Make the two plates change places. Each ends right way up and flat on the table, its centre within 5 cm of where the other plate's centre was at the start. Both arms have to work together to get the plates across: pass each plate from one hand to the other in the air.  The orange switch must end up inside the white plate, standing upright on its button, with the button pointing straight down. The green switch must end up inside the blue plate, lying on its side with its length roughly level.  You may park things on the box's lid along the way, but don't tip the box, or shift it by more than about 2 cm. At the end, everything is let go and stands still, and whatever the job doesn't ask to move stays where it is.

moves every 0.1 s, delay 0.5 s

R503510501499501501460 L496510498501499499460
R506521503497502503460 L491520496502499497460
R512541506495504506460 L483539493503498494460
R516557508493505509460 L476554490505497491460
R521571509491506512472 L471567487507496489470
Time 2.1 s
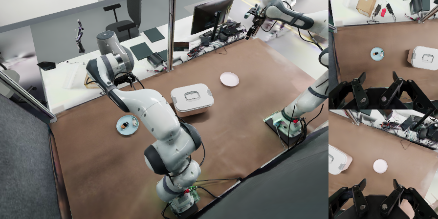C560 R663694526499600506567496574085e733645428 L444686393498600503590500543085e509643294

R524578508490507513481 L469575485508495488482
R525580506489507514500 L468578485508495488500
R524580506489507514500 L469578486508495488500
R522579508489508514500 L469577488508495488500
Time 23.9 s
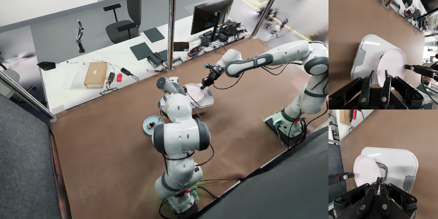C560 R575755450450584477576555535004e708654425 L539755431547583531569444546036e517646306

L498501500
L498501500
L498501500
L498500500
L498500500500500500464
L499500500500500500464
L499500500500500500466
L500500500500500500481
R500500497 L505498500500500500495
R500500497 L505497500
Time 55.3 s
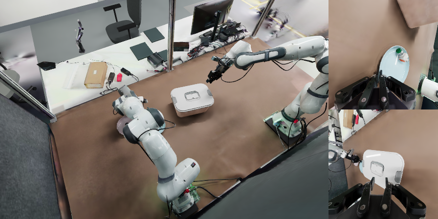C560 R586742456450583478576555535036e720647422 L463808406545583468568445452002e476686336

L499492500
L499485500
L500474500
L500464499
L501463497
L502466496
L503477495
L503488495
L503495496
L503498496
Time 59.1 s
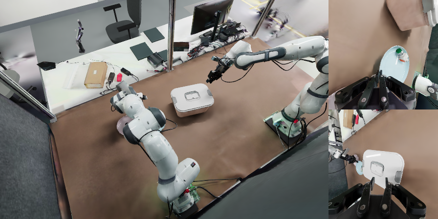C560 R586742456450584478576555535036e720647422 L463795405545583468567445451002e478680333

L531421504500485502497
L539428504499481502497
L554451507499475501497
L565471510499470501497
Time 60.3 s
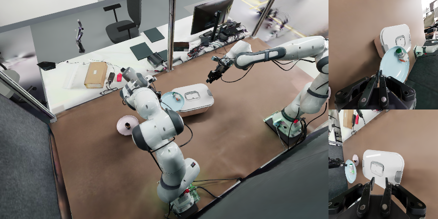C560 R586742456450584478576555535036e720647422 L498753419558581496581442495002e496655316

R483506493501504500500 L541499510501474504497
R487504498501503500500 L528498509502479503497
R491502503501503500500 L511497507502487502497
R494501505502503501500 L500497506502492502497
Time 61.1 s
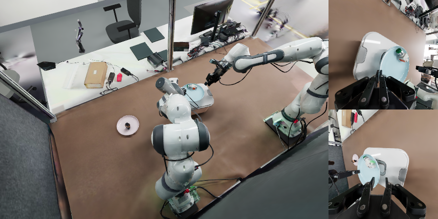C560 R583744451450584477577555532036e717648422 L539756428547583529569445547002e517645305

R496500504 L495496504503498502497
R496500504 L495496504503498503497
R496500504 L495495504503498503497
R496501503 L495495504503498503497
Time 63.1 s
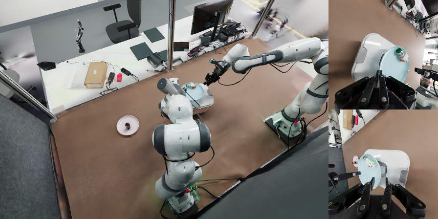C560 R581745452449583479577555532036e716649422 L539755429545583532566444550003e517645304

hold
hold
hold
hold
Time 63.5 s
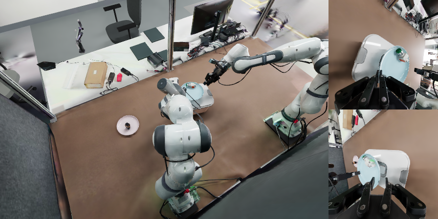C560 R581745452449583479577555532036e716649422 L539755430545583532567445550002e518645304

hold
R494506500498500499500
R487512502497500497500
R483518501497500497500
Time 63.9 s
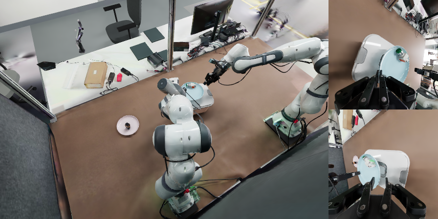C560 R581745452449583479577555531036e716649422 L539755430545583533567445550002e518645304

R481522499496500497500
R483523497497499498500
R485521496
R490513497
R494506498
R496500499
R498497500
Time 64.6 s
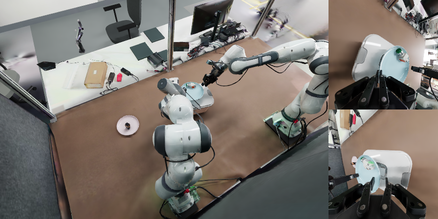C560 R577749452450584478579554530036e712651424 L539755430545583533567445550002e518645304

R499497500
R500498500
hold
hold
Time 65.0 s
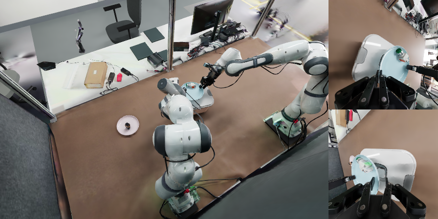C560 R575754451452585477579553530036e708654426 L539755430545583533567445550002e518645304

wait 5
R500499499500500501464
R500499499500500501464
R500499499500500501465
R501499499499500500481
R502500500499500500495
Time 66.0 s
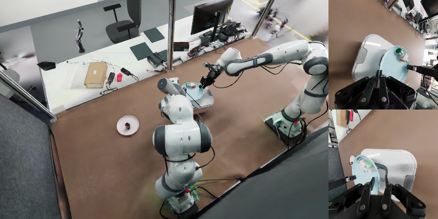C560 R574754451452584477579554530036e707654426 L539755430545583533567445550002e518645304

R502501500499500500495
R502501500499500500495
R502501500
R502501500
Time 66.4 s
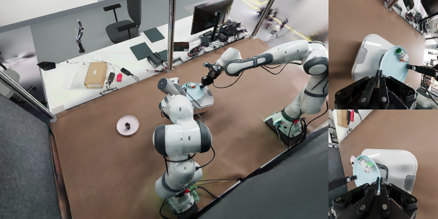C560 R574753451451584477579554530005e707654426 L539755430545583533567445550002e518645304

R502501500
R502501500
R502501500 L499500500500500500540
R502501500 L499500500500500500540
R502500500 L499500500500500500540
R500499498 L500500500500500500530
R498496496 L501501499500500500518
R497496494 L502501499500500500507
R497496494 L502502499
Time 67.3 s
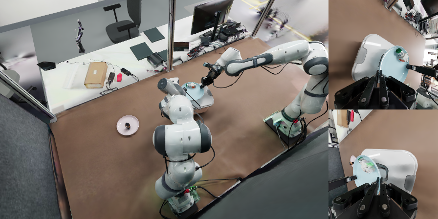C560 R574754451451584477579554530004e707654426 L539755430545583533567445550009e518645304

R497496494 L502502499
R497496494 L502502499
R497496494 L502502499
R497496495 L502502499
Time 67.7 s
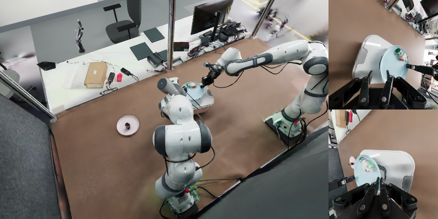C560 R575755453452585477580553529004e708654426 L538754430544583533567445550045e518645303

R498496497 L502502499
R498496499 L502502499
R499496500 L497493496
R499496500 L492483493
R507496507 L480470488499501502500
R516496513 L468460482497501503500
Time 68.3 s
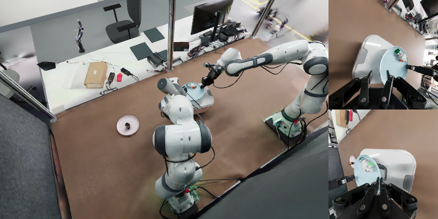C560 R575754451452584477579554529004e708654426 L538754430544583533567445550046e518645303

R534497526 L447462481492503510500
R551497536 L431466484488504515500
R569495545501499500496 L422472489485505518539
R580493550 L419477495484505519539
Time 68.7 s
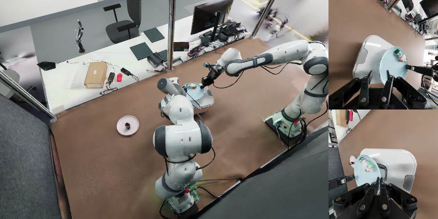C560 R575754451451584477579554529004e708654426 L537753430544583534567445550046e518645302

R585492551 L423482499485505518537
R586493549 L428486503485505516525
R584497547501499500496 L444492507487504512513
R582501546 L456497509489503508500
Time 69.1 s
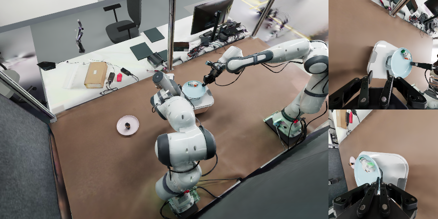C560 R581755459451584476578555530004e711653427 L522743424534590526574457551047e520643295

R579508545 L473502511493502503500
R577513545 L484505510495501500500
R575520544501500501496 L491506508496501499500
R573525544 L493505506496501499500
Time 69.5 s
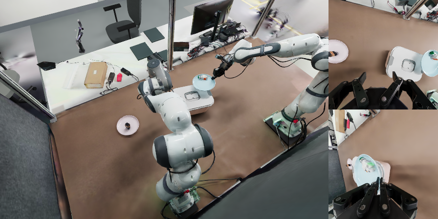C560 R603755477451584476578555531004e720649428 L500735419513598513583482553084e518643296

R570531543 L494504506497501499500
R567536543500499500496 L494504506497501499500
R563544543 L494504506497501499500
R560551544 L494504506497501499500
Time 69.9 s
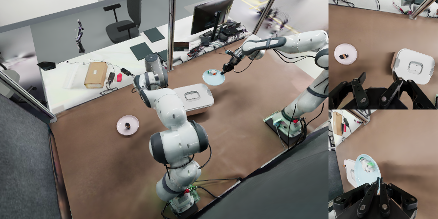C560 R626759494451584477577554532004e727647430 L492734420508599508585489552085e515644300

R557556545 L494504506497501499500
R556557547 L494505506497501499500
R553556548499499500496 L494505506497501499500
R551554548 L494504506
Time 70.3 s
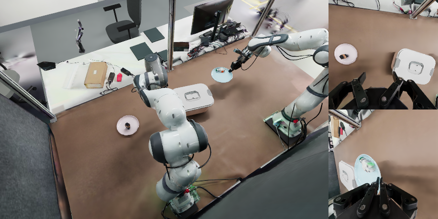C560 R648767508450584478577555534004e730648434 L492734420508599507585489552085e514644300

R540552539 L495503506
R529550530 L495502505
R514545518 L495502504
R504539510 L496502504
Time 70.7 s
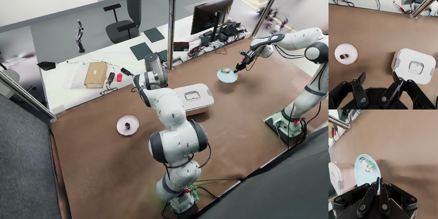C560 R667782520450584478577554534004e729653445 L492734420508599507585490552085e514644300

R500530506 L496502504
R499523505 L496502504
R500514505 L496502504
R500508505 L496502504
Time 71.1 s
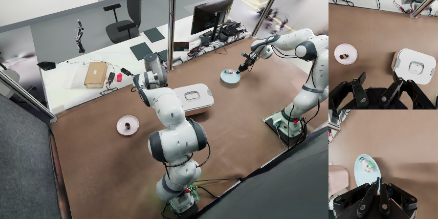C560 R680797530449584478576555534004e728661457 L492735421508599506585490552085e514645301

R501505505 L496502504
R501503505 L497502504
R501504503 L498501503
R501504502
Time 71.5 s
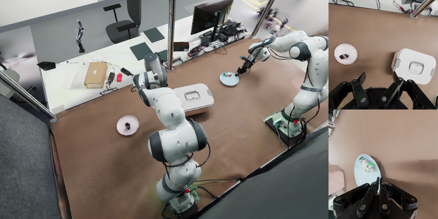C560 R680806531449583476576556534004e726666463 L492735421508599506585490552085e513645301

R501504501
R501504501 L501499498
R501503501 L501498498
R501503501 L501499498
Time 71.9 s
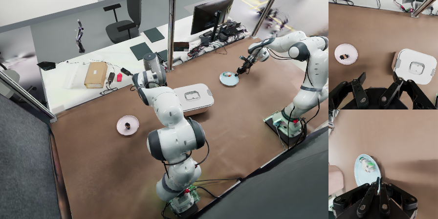C560 R680807532449583477576556534004e726667463 L491735422509599505585490552085e512645303

R501503501 L501499498
R501503501 L501499498
R501503501 L501499498
R501503501 L501499498
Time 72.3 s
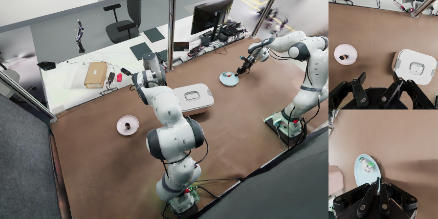C560 R680807532450583477576555534004e726667463 L490736422509599504585490552085e512646304

R501503501 L501499498
R501503501 L501499498
R501503501 L501499498
R501502501 L501499498
R501502500 L501499498
L501499498
L501499498
L501499498
L501499498
L501499498
L501499498
L501499498
L501500498
L501501498
L501501498
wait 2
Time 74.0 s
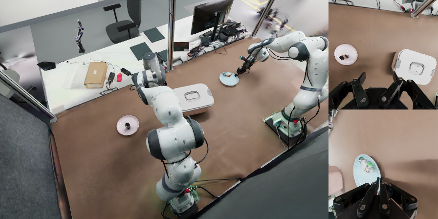C560 R680807532450583477576555534004e725668464 L490735422509599505585490552085e512646304

R500500500500500500514
R500500500500500500512
R500500500500500500512
R500499499
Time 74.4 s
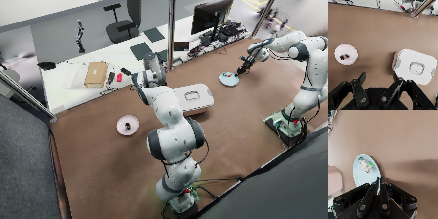C560 R680808532450584477576555534004e725668464 L490735422509599505585490552085e512645303

R500498498
R500497499
R499497499
R499497498
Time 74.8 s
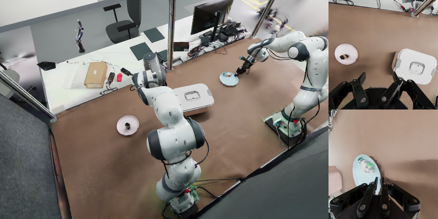C560 R680808533450584478576554535016e725668464 L491735422509600504585490552085e512645303

R499497498
R499497498
R499497498
R505487501
R511477504
R518455506
R522434506
R520418502499498500510
R517410497498498500510
R512422492498498499540
R510439489498498498540
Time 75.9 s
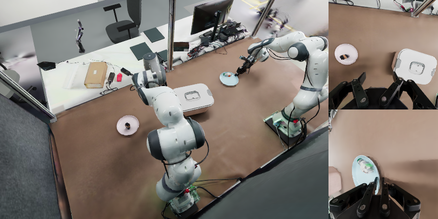C560 R682807534450584479577554534016e726667463 L491735422509600504585490552085e512645303

R510465487498498497540
R510485486498498497540
R511497486497497496533
R511500486497497496520
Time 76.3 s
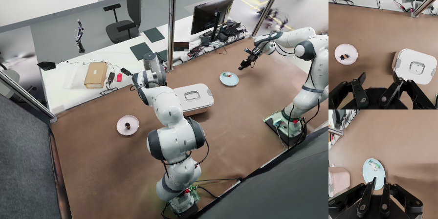C560 R685787539448583479576556534026e730660457 L491735422509600504585490552085e512645303

R510499488498497496508
R510498490498498497500
R510498490498498497500
R510498490498498497500
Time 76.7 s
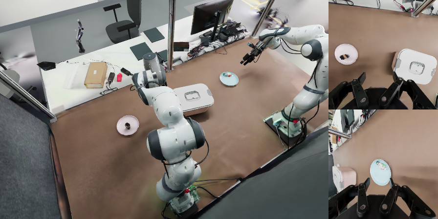C560 R685775539447582480575557534071e733656452 L491735422509600504585490552085e512645303

R509498490498498497500
R509497491498498497500
R508496492498498497500
R508496492499498498500
R507496493499498498500
R507495493
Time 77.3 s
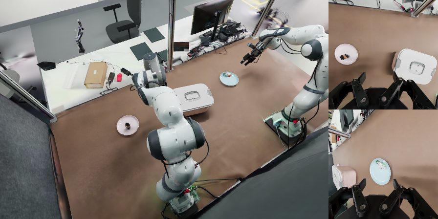C560 R685776538447582479575557534085e733655452 L491735422509600505585490552085e512645303

R507495493
R507495493
R507495493
R507495493
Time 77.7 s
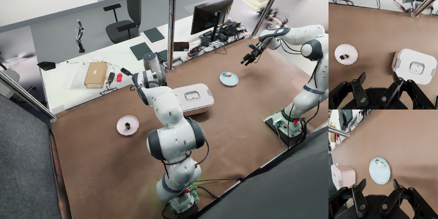C560 R686776538448583479575556534085e733655452 L491735422509600505585490552085e512645303

R506495494
R504495495
R502496496
R501498497
R499500498
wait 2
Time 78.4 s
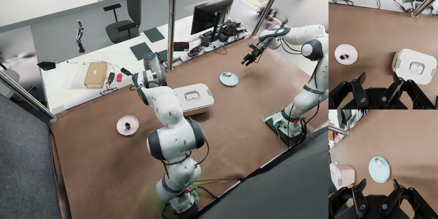C560 R687776537450583477576555535085e733655451 L491735422509600505585490552085e512645303

hold
hold
hold
hold
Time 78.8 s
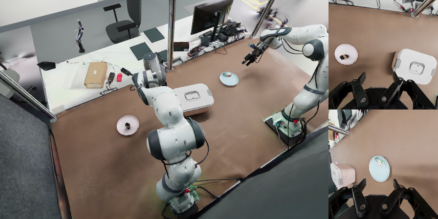C560 R688775536450583477576555535085e734654450 L491735422509600505585490552085e512645303

hold
R501501502
R501501502
R501501502
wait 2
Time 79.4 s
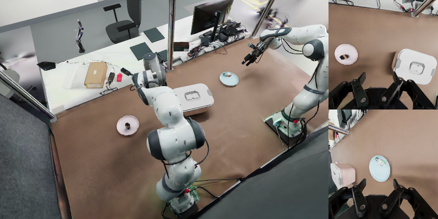C560 R687775535450583477576555535085e734654450 L491735422509600505585490552085e512645303

hold
hold
hold
hold
hold
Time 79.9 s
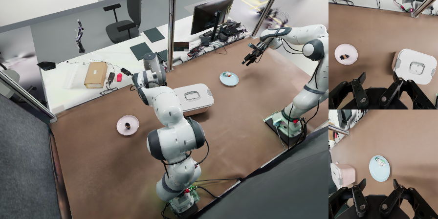C560 R688775535450583477576555535085e734654450 L491735422509600505585490552085e512645303

hold
hold
hold
hold
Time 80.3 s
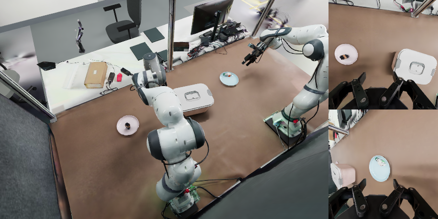C560 R688775535450583477576555535085e734654450 L491735422509600505585490552085e512645303

hold
hold
hold
hold
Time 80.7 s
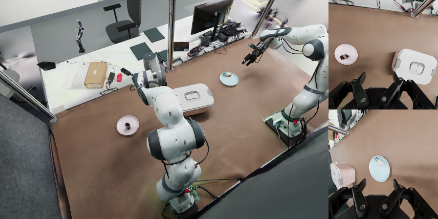C560 R688775536450583477576555535085e734654450 L491735422509600505585490552085e512645303

done
